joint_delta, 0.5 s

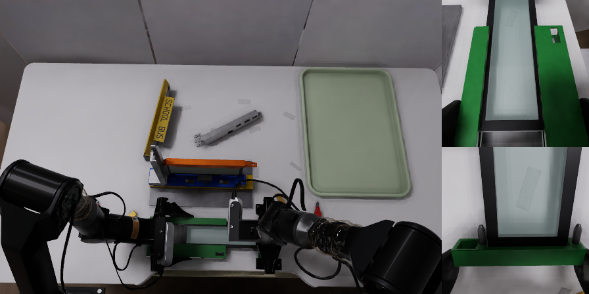R joints 52 104 -41 -5 31 -33, 162 -108 24, 1 0 -100, 100 -1 1, 92. L joints -18 120 -20 67 -54 9, 164 77 20, 0 -79 -61, -100 2 -2, 93. Camera 32 2 929, 37 0 -93, 2 -100 1

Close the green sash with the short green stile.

R528525459505514527459 L500500500500501500459
